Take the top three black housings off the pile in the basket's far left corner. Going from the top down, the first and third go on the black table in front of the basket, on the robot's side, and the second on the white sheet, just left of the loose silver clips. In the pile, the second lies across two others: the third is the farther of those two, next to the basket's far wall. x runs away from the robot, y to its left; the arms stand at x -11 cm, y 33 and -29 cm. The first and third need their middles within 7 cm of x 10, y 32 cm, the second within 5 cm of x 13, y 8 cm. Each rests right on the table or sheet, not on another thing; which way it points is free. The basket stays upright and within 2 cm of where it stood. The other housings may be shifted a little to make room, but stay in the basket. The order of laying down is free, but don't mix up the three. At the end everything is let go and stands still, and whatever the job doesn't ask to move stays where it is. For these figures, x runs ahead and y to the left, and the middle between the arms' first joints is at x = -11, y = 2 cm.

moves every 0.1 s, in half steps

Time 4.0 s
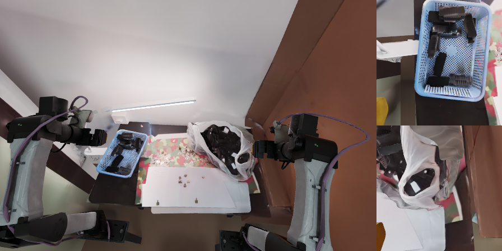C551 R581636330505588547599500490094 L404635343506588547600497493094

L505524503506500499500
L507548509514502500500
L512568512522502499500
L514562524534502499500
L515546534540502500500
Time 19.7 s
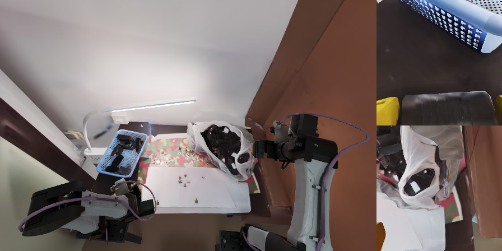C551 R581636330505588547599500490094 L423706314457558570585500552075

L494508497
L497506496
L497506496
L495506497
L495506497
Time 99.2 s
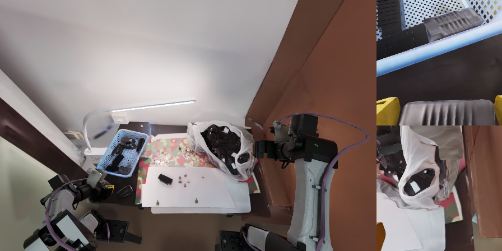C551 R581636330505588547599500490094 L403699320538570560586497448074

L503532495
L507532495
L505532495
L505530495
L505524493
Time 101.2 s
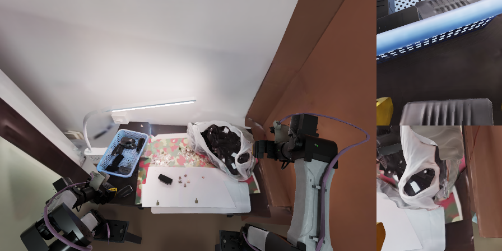C551 R581636330505588547599500490094 L404705319539570560585497448086

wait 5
L498496502
L498496502
L498496502
hold
hold
hold
L500484500
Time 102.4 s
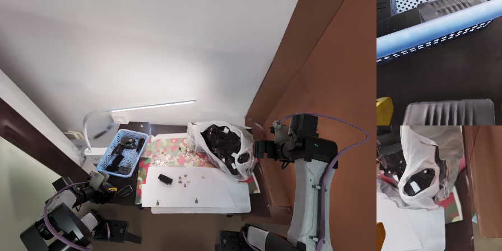C551 R581636330505588547599500490094 L404705320539570560585497447086

L500468498
L501438496
L505418489
L512404482
L517402475493498493500
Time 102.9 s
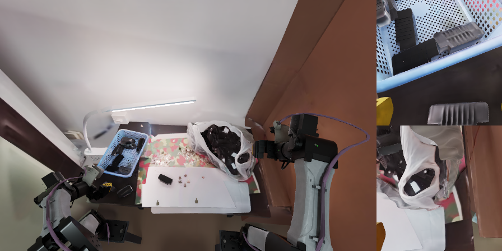C551 R581636330505588547599500490094 L401689321536569563585504448086

L522404471490500489508
L524404470490500489508
L522440473490500489505
L521474477490500489500
L520502481490500489500
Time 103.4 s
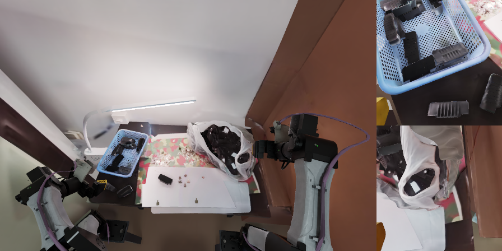C551 R581636330505588547599500490094 L403674319538569562585501447093

L512506486493500493500
L507506491
L503504494
L501504496
L502504498
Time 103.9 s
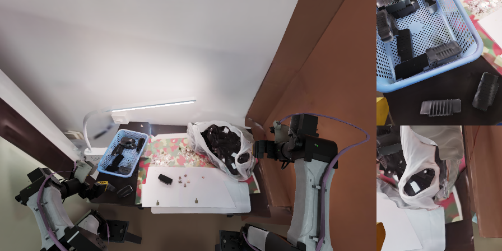C551 R581636330505588547599500490094 L404674317539569560585498447093

hold
hold
hold
hold
hold
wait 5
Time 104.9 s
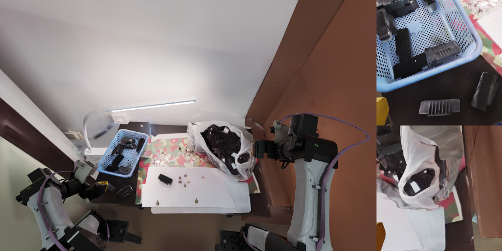C551 R581636330505588547599500490094 L404675317539570560585497447093

hold
hold
hold
hold
hold
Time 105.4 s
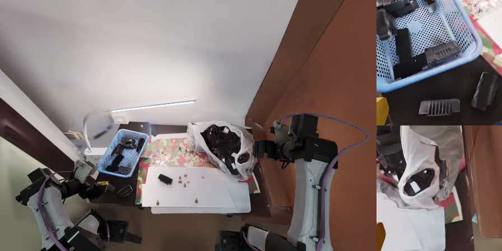C551 R581636330505588547599500490094 L404675317539570560585497447093

hold
hold
hold
hold
hold
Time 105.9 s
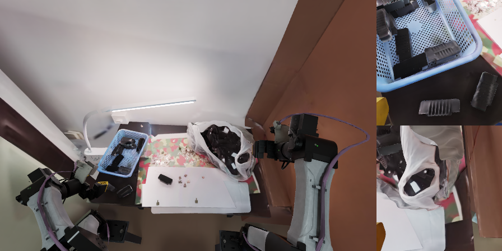C551 R581636330505588547599500490094 L404675317539570560585497447093

done
